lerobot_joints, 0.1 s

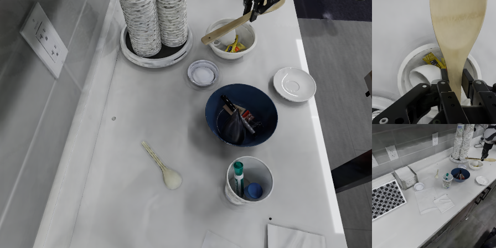R joints -6 26 -22 -99 11 124 -70, 599 -282 117, 0 -1 -100, -64 77 -1, 23. Camera 748 307 573, 3 -45 -89, -100 -5 0
{"j1.pos": -6.1, "j2.pos": 26.0, "j3.pos": -21.7, "j4.pos": -98.8, "j5.pos": 10.6, "j6.pos": 123.9, "j7.pos": -70.1, "grip.pos": 26}

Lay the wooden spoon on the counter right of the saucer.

{"j1.pos": -10.4, "j2.pos": 28.7, "j3.pos": -24.1, "j4.pos": -95.3, "j5.pos": 13.4, "j6.pos": 121.8, "j7.pos": -64.6, "grip.pos": 0}
